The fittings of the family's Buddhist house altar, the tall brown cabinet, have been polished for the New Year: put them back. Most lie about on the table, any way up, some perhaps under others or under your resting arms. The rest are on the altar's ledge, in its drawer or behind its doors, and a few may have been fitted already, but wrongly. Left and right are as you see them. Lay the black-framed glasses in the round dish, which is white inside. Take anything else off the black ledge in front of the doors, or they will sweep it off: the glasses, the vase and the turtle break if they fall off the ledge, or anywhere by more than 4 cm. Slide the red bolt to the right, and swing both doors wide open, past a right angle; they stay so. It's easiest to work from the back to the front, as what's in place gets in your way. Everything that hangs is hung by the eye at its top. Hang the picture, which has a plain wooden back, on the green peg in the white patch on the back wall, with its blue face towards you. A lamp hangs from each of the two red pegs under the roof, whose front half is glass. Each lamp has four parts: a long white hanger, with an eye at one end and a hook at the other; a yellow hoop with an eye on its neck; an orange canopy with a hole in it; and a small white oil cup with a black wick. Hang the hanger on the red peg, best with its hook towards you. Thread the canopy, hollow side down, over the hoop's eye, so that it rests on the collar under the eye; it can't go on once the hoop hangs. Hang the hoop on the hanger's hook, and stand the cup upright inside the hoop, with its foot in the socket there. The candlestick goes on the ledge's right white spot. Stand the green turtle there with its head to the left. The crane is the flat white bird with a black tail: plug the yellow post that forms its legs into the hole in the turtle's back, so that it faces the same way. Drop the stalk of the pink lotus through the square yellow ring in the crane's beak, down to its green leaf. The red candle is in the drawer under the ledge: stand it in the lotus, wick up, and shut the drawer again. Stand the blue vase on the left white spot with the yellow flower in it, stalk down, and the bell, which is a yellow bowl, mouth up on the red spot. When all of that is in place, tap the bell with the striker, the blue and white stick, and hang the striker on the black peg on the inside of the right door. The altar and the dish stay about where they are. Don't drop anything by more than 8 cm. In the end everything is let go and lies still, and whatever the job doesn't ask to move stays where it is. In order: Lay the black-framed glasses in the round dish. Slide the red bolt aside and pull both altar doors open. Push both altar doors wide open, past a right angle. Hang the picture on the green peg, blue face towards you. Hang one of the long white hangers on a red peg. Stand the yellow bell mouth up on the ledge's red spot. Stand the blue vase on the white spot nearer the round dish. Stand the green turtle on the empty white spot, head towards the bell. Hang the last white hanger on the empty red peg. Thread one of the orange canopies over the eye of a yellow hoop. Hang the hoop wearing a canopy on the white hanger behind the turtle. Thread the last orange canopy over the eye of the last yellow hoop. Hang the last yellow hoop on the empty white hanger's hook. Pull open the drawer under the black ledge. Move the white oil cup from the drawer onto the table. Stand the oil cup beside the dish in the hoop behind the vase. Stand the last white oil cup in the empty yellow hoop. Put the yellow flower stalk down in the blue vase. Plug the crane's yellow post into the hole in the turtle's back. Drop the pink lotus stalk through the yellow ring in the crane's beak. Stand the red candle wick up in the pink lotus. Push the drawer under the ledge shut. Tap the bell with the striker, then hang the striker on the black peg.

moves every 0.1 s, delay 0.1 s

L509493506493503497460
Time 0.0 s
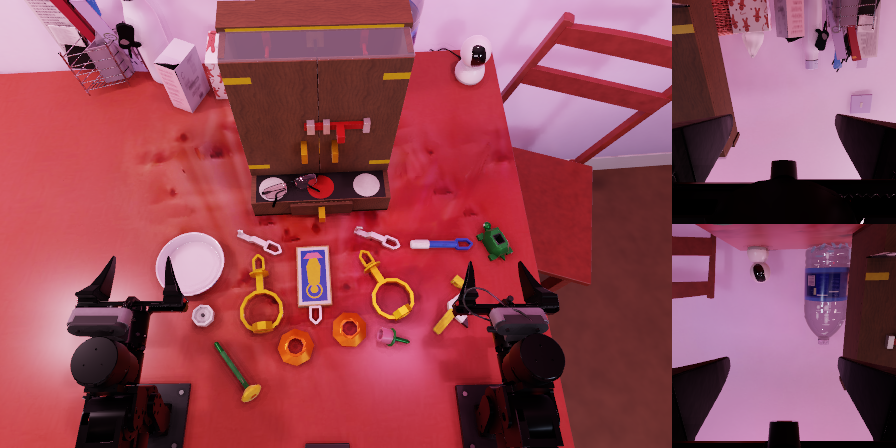C565 R573677315498508600400498498088 L419673316497501600400493497088

L517486511486506495460
L529483525478508493460
L537488536472508493472
L542500542472507496485
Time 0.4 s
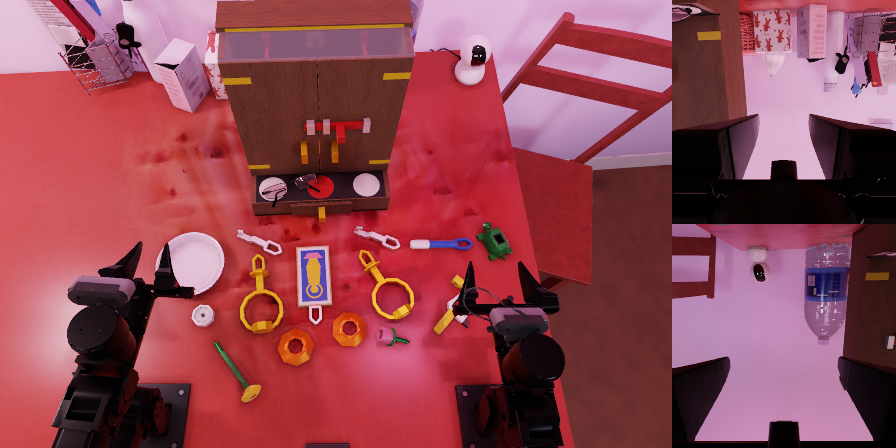C565 R573677315498508600400498498088 L428668323507523597400499507037

L542507542475505498495
L542517538477503500500
L543520536480503501500
L544527532482502502500
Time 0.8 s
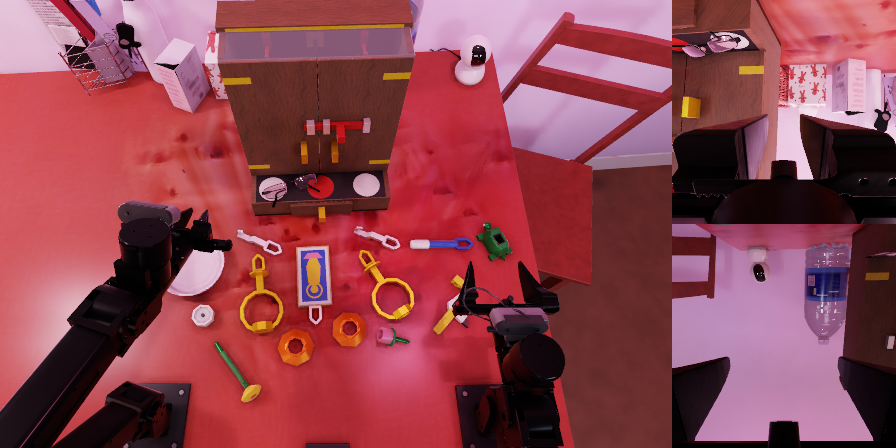C565 R573677315498508600400498498088 L444672339514553584401504514027

L544530529484502503500
L543534524485502504500
L543536521486502505500
L535532515489501505500
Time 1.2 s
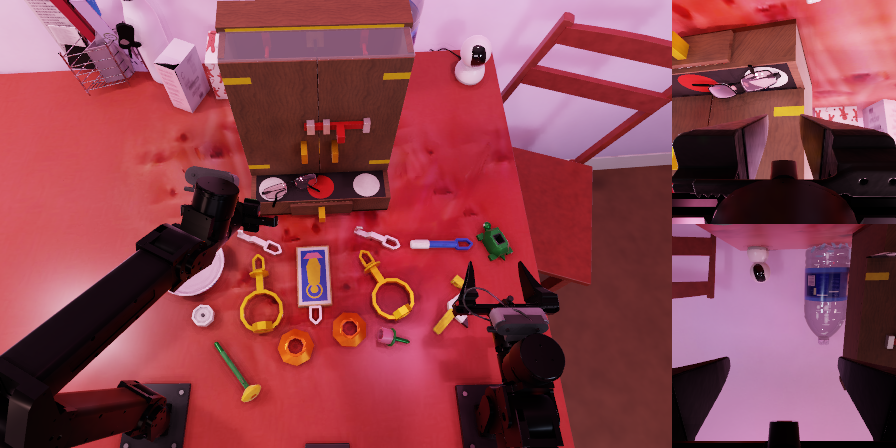C565 R573677315498508600400498498088 L461684349515570569402503518027

L527527510492501504500
L513514506496500502500
L505505503
hold
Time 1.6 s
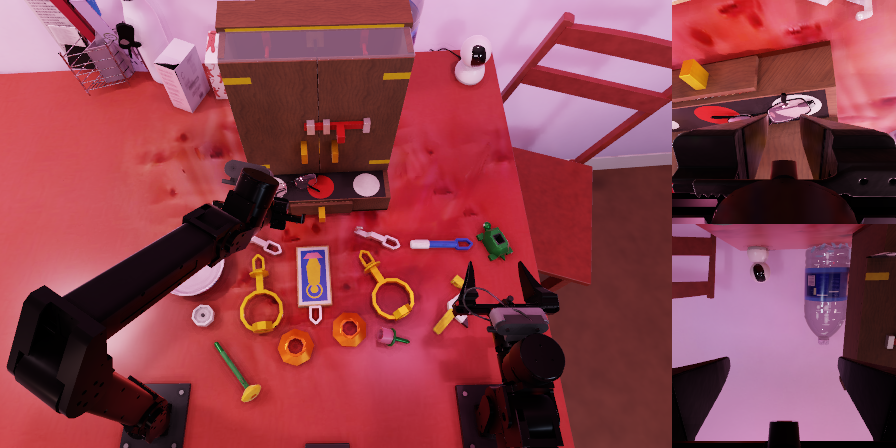C565 R573677315498508600400498498088 L470693353513577562402501520027

hold
hold
hold
hold
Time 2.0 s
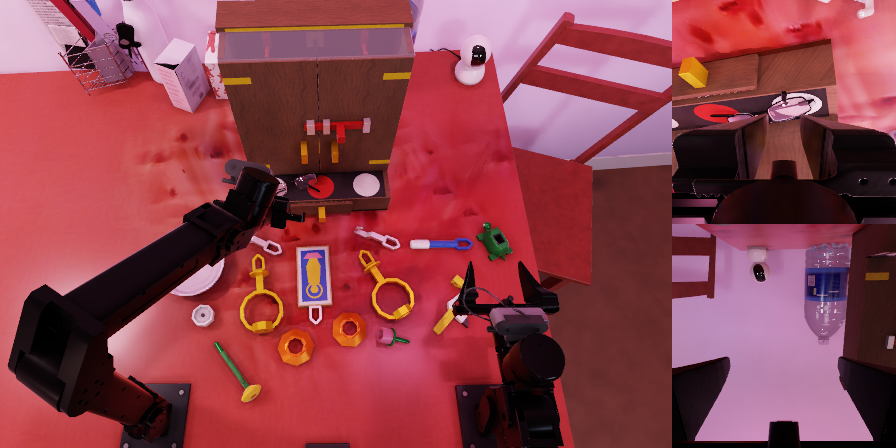C565 R573677315498508600400498498088 L470692353513577562402501519027

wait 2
L502510505
L503519510
L503520511
L502517510
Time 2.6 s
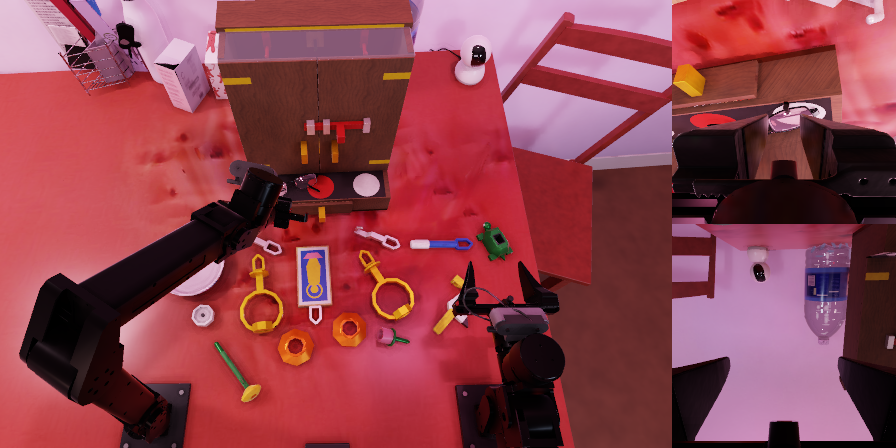C565 R573677315498508600400498498088 L471696355512578562402500519027

L501509506
L500504502
hold
hold
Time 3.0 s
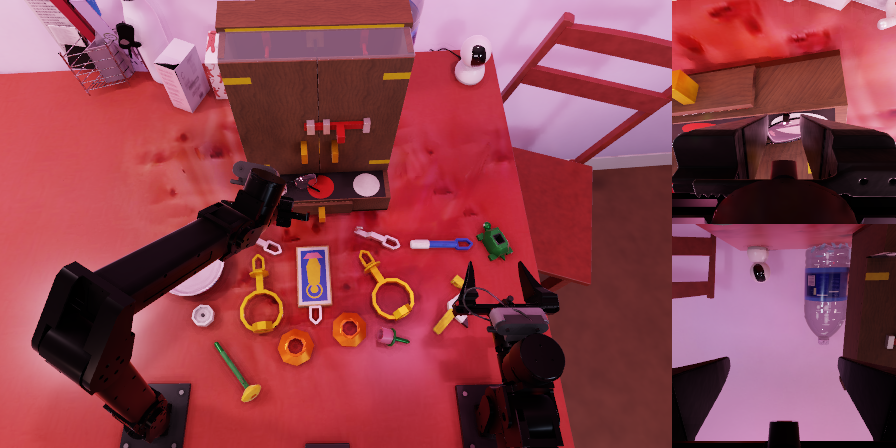C565 R573677315498508600400498498088 L471700357512577562402501518027

L499502500500501500473
L499501500500501500473
L500500500500501500487
hold
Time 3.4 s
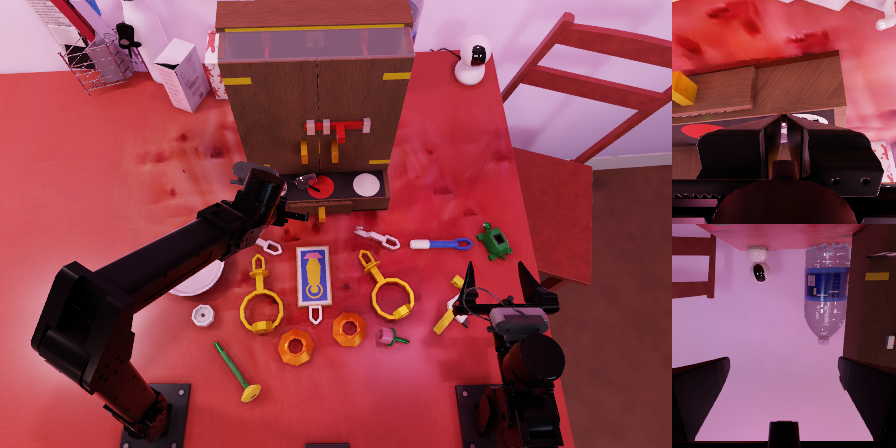C565 R573677315498508600400498498088 L471700357512577562402500519005

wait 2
L501497487
L501493478
L502492477
L500494481
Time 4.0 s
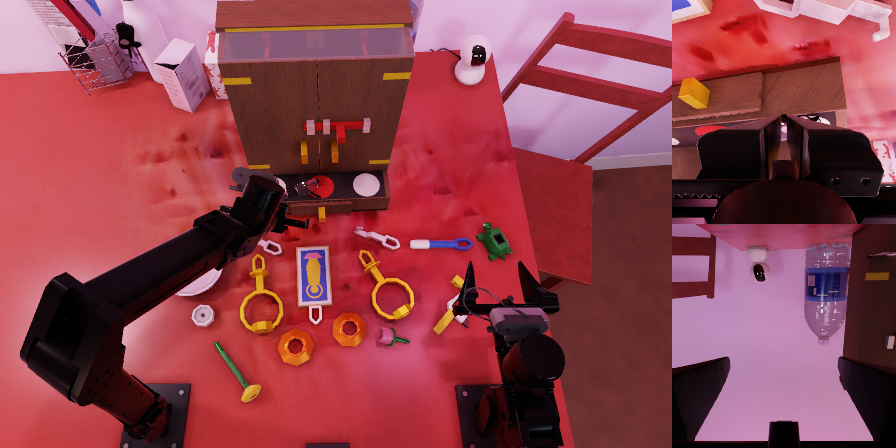C565 R573677315498508600400498498088 L472699352514577562402501521005

L499496484
L499496487
L499496490
L499497491
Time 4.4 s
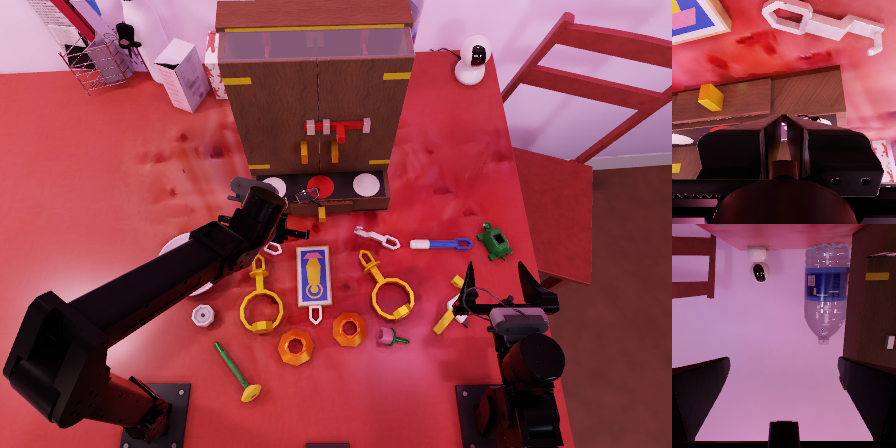C565 R573677315498508600400498498088 L472697346514577562402501521005

L499498492
L499497492
L499497492
L499498494
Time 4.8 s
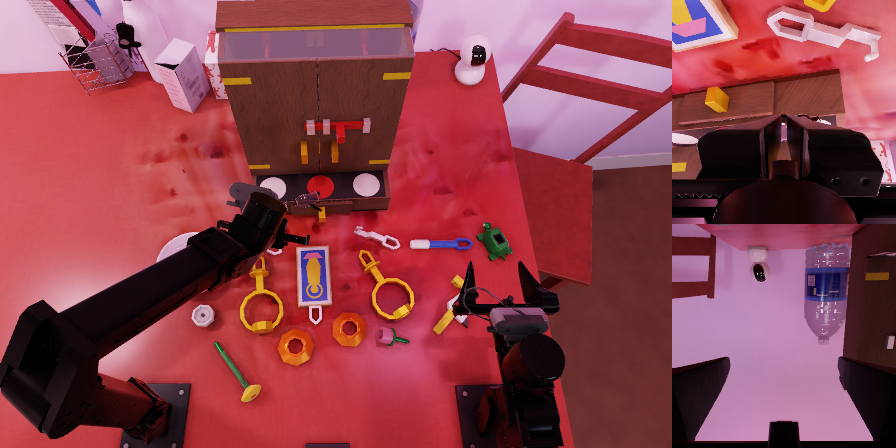C565 R573677315498508600400498498088 L472696343514577562402501521005

L499499497
hold
hold
hold
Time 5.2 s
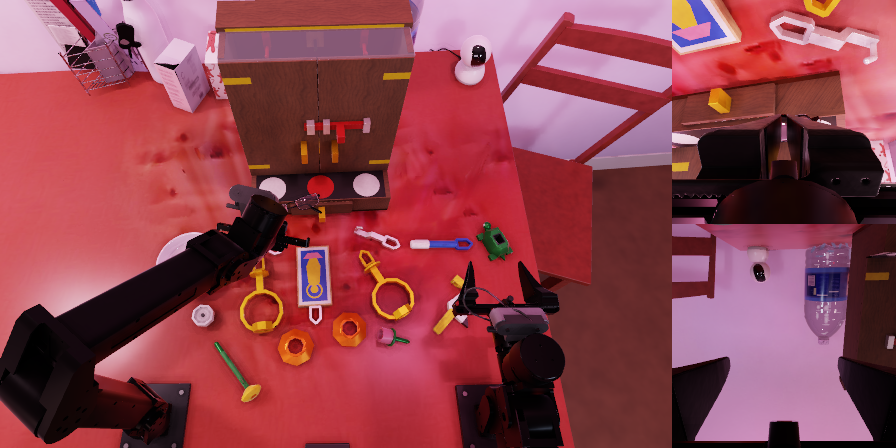C565 R573677315498508600400498498088 L472696342514577562402501521005

hold
hold
hold
hold
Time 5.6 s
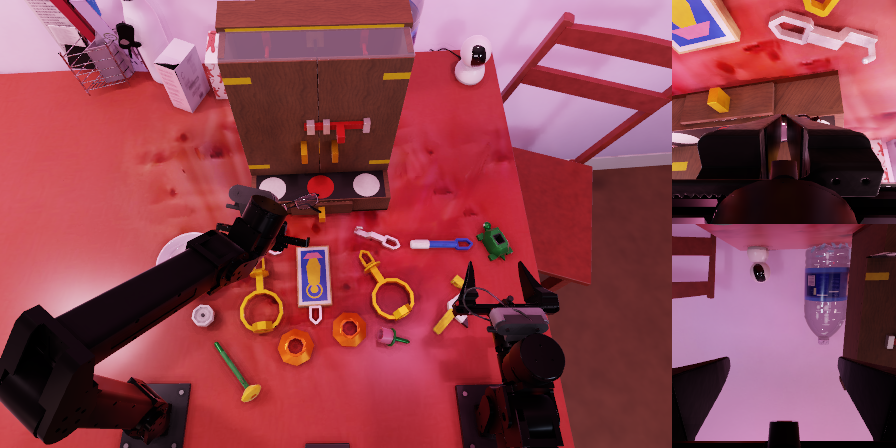C565 R573677315498508600400498498088 L472695342513577562402500520005

hold
L489497496500498499496
L477494492501496499496
L461496486501492499496
L451499481500490500496
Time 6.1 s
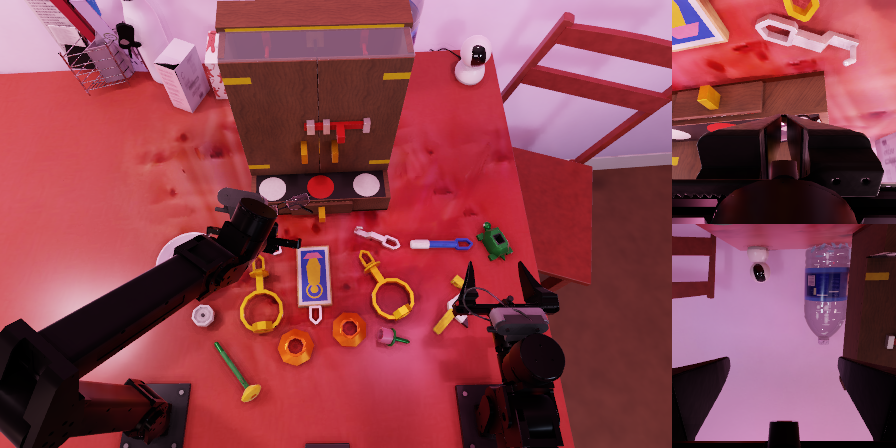C565 R573677315498508600400498498088 L466694340511576564401501516005

L447503478499488500496
L447506476499488500496
L450511472499488500496
L452513470499488501496
